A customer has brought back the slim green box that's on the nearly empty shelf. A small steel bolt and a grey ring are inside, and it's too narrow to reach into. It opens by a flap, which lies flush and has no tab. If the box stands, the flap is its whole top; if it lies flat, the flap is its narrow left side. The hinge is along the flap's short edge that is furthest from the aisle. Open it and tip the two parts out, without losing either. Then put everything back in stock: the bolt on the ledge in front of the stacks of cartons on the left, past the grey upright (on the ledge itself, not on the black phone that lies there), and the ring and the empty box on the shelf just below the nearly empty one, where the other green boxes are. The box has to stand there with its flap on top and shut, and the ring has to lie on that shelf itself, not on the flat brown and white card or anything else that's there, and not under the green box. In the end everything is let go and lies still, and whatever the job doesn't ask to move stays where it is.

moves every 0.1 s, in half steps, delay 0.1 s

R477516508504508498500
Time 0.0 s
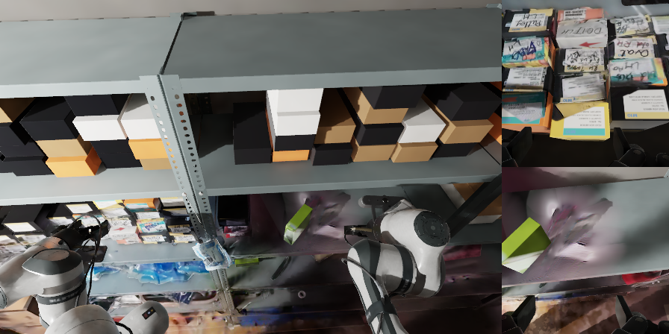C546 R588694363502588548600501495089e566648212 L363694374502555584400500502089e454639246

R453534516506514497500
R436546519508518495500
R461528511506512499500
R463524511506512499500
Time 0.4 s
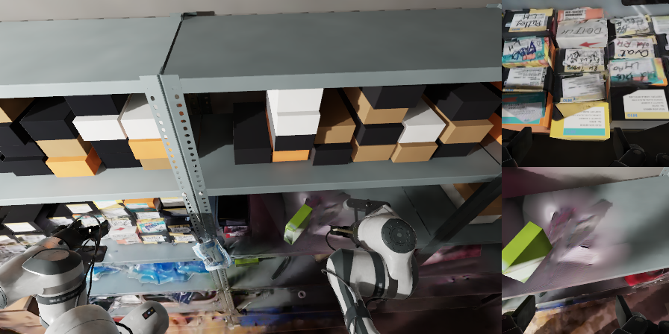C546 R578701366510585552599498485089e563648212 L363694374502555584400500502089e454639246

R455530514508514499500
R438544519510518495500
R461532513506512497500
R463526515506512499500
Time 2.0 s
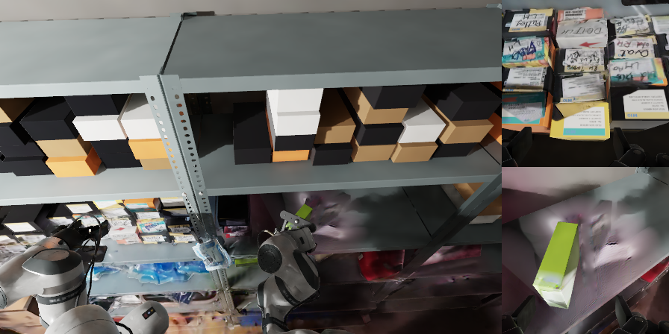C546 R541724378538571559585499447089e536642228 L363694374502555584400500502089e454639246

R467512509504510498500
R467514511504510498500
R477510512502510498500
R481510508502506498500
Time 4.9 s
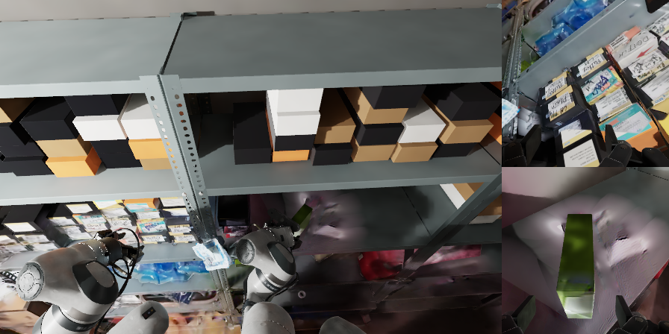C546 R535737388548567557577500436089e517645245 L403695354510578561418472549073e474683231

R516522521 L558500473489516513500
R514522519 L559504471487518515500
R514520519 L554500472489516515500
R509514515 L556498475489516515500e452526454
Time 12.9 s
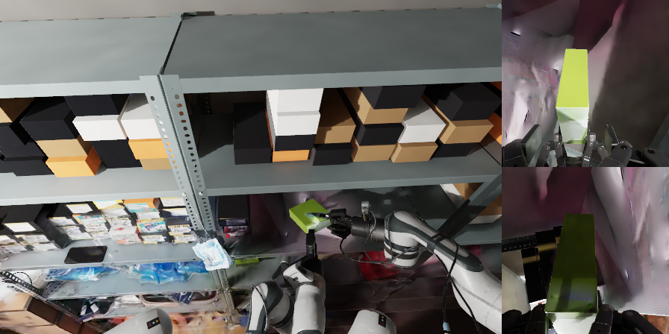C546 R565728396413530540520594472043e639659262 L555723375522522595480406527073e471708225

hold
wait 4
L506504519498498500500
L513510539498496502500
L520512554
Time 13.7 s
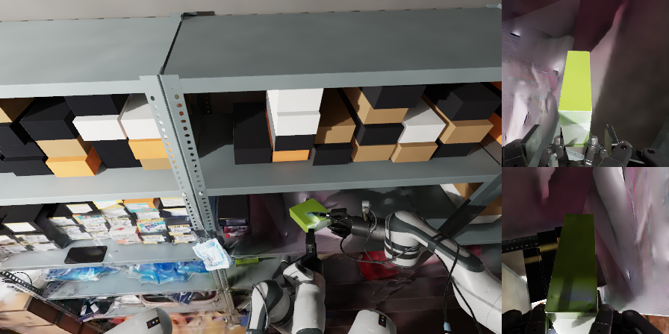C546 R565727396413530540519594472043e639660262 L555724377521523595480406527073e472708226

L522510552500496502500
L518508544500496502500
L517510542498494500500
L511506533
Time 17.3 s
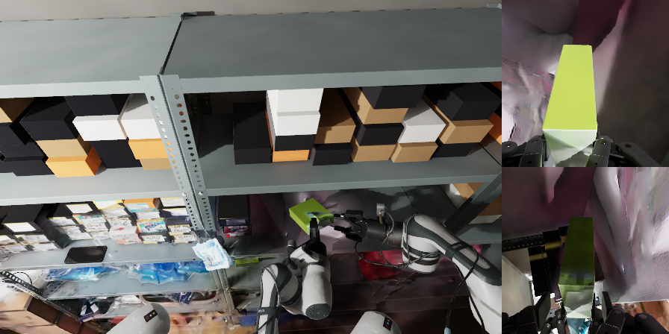C546 R577723390413529540519594473061e635658253 L560728392517524596480406527043e482710238

R521488484
R517490485
R511494491
R511494493
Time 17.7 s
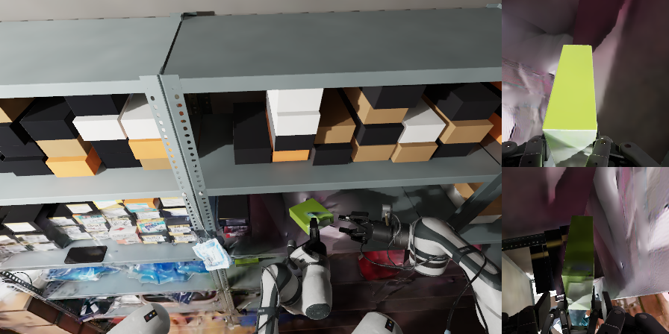C546 R580722388413529540519594473061e634657250 L560728392517524596480406527043e482710238

R511494491
R513494489
R511494491
R504496496500500500460
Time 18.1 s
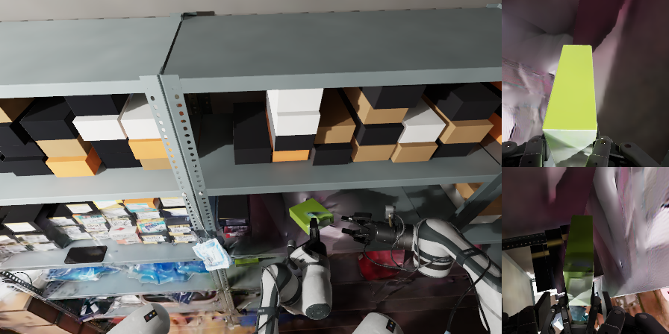C546 R582721386413529540519594473061e633657248 L560728392517524596480406527043e482710238

R500498500500500500460
R500498500498500498460
R500498500500502498463
R500498500500502500474
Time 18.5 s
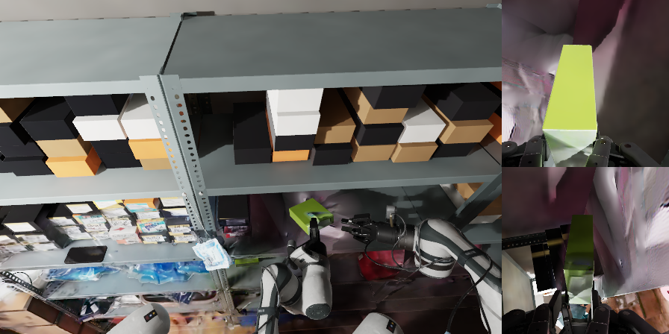C546 R582720386413530540520594473032e632657248 L560728392517524596480406527043e482710238

R500500500500500500484
R500500500500500500494
hold
hold
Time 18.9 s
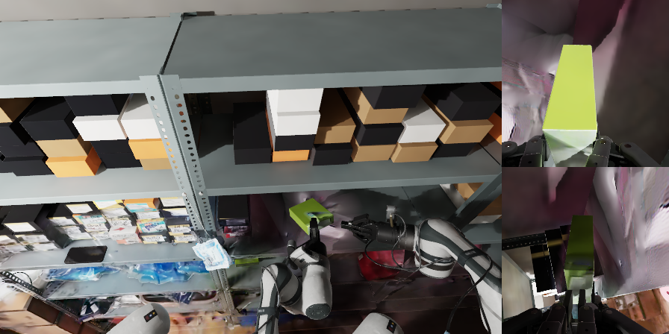C546 R583720385413530540520594473011e632656248 L560728392517524596480406527043e482710238

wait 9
R484504505498496502500
R467510509498492502500
R457514514498490502500
R460516517500492504500
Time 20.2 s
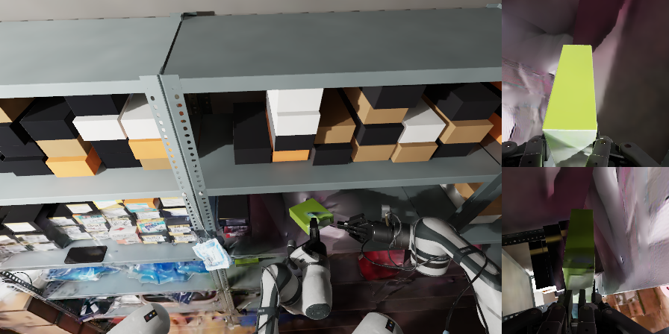C546 R578721386412530537520594473011e633657250 L560728392517524596480406527043e482710238

R479510516
R494508520
R504504518
R505502514
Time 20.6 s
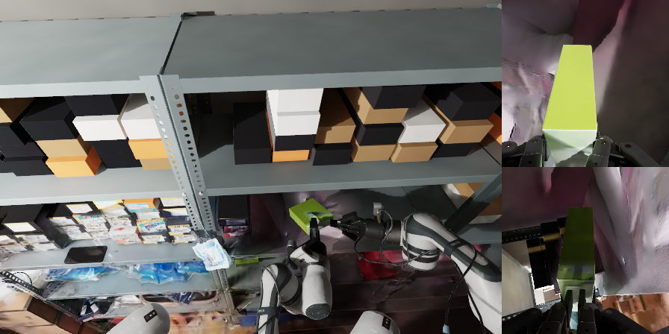C546 R574723389411529534520594473011e636658256 L560728392517524596480406527043e482710238

R507502515
R511502515
R515502517
R517502517
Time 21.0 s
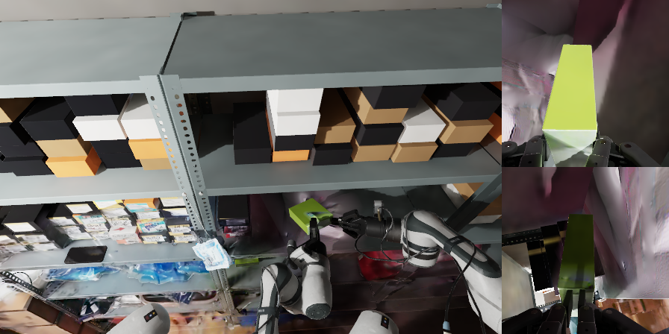C546 R575724392411529535519594473011e637658258 L560728392517524596480406527043e482710238

R520502522
R520504526 L502500496
R519506536 L491500491
R515508541 L479500486
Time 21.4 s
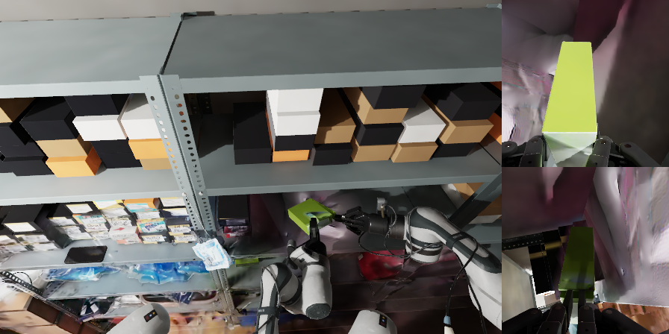C546 R580724396411528535519594473011e638659262 L560728392517524596480406527043e481709238

R510512547 L467502481
R508514551 L465502481
R515504517 L477502488
R521494484 L484502497
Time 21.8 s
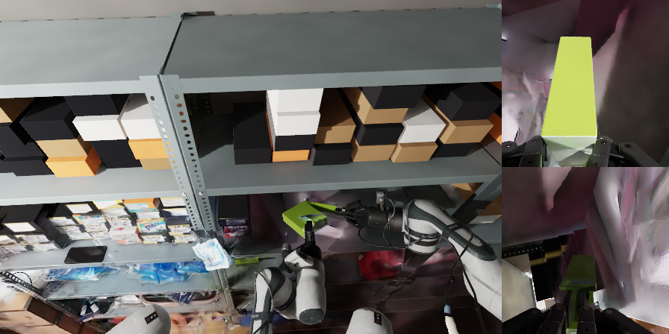C546 R582726405411528535519594473011e640661269 L554728388517524596480406527043e479708234

R536474455498500498500 L492502503
R542462451 L494502503
R531464466498498496500 L496502504
R531468470 L493508509503500512490
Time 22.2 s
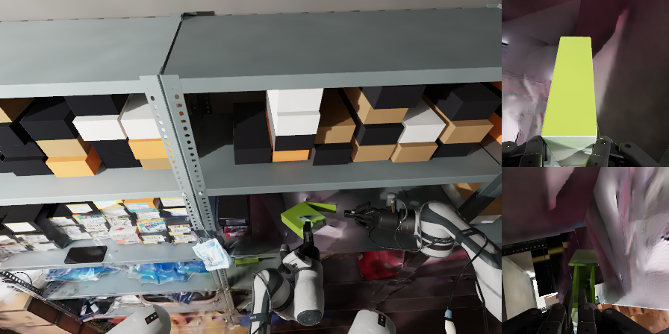C546 R590720398411530535520594472011e638658262 L553728388517524596480406527043e478708233

R537466467498500496500 L489514517508502525490
R537468467 L489512517508500523490
R516484479e492496479 L490514519510502527490
L490516519511502535490
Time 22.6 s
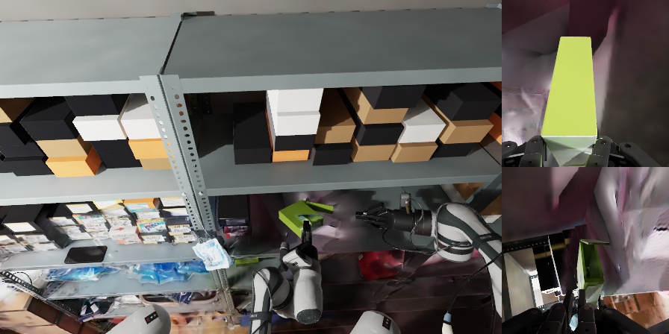C546 R597714391412532535523593472011e634655256 L552730390515522596496403523043e479710235

R494506505 L486518525513502535490
L486518525513502535490e507514515
R504500500 L488520523513504535490e507506513
L486516523511502535490
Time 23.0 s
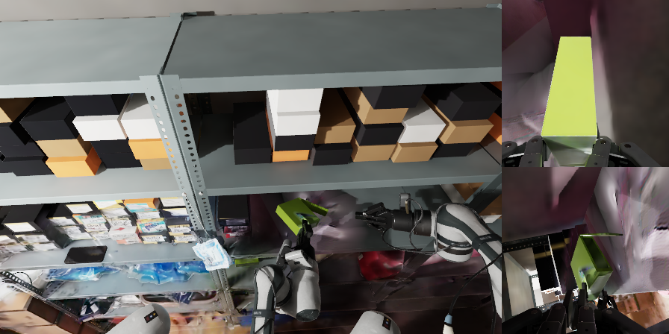C546 R596714392412532535523593472011e635656256 L550734394512517598523404514043e480715237

L488512521511502535490
L493510517511502535490
L503502514509504533490
L505496512507502533490
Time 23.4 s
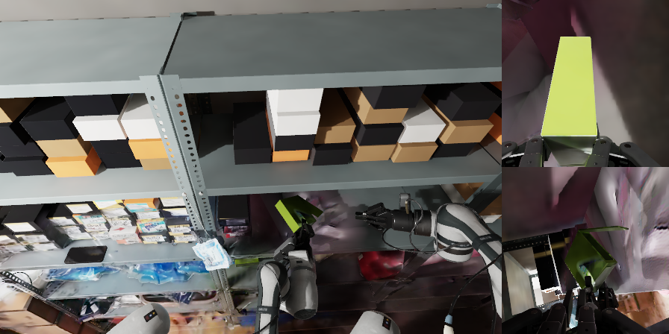C546 R596714392412532534523593472011e635656256 L548737398511513599548413506043e481717239

L515484509507502533490
L520482506505502533490e513466509
L524478504503502532490e515456509
L522476506502502530490
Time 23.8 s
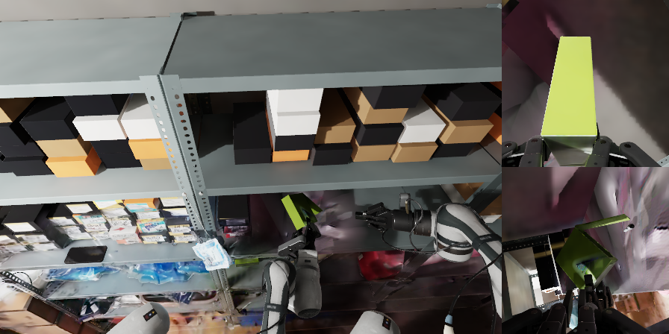C546 R596714392412532534523593472011e635656256 L553734399511511599571429500043e483714241

L526478504503502532490
L526490502503502532490
L526488502502500528490
L522484504500500524490e511460515
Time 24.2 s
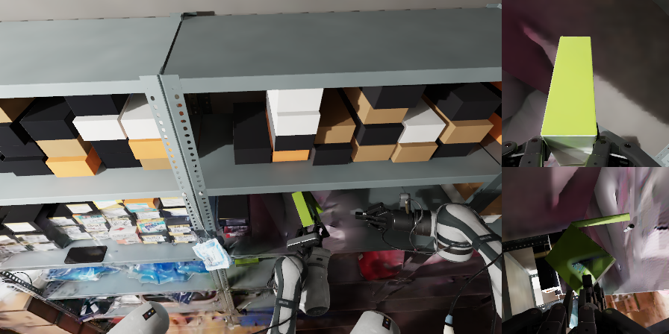C546 R596714392412532534523593472011e635656256 L558731399511511599584445497043e485708243

L516490505502500520490e509464513
L508496503501500510490
L506496502501500508490
L506496502501500512490
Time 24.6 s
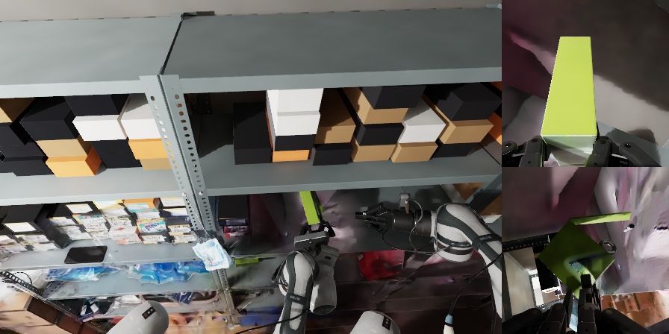C546 R596714392412532534523593472011e635656256 L561729399511512599590456496043e486702245

L512494503501500512490
L512492505501500512490
L512494503501500512490
L504496502501498508490
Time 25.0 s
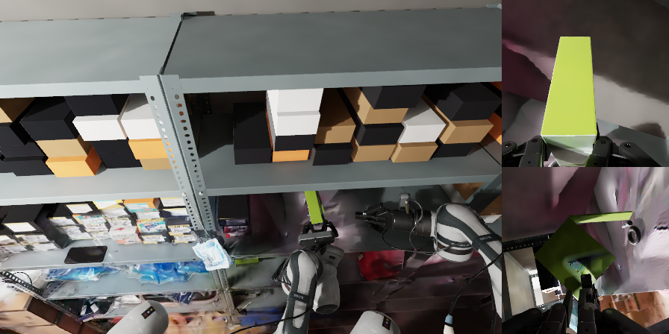C546 R596714392412532534523593472011e635656256 L565728399511513599594465494043e487700246

Le502486504
L496500504e502488502
L496500504
L496500504
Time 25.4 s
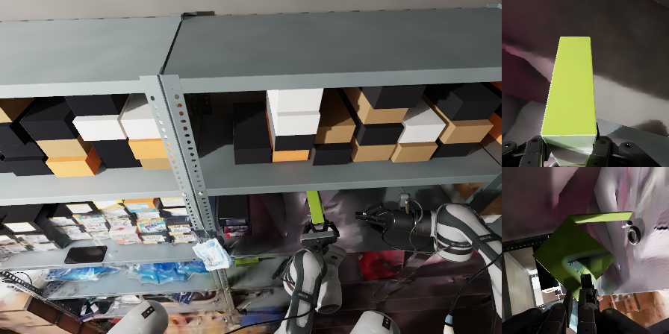C546 R596714392412532534523593472011e635656256 L565728399510513599594466494043e487698247

hold
hold
hold
hold
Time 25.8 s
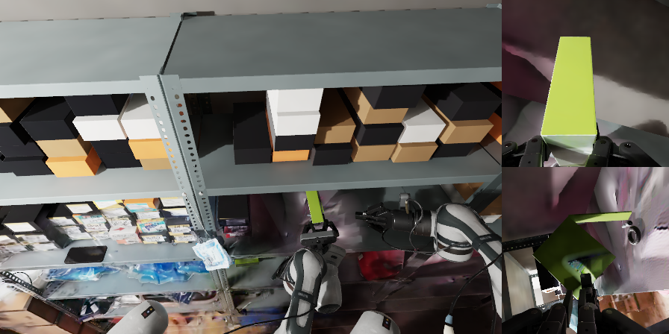C546 R596714392412532534523593472011e635656256 L564728399510513599594467495043e487697247

hold
L500478500497498484490
L498456498493496467490
L491466491491494463490
L483492485491494463490
L482512480493494463490
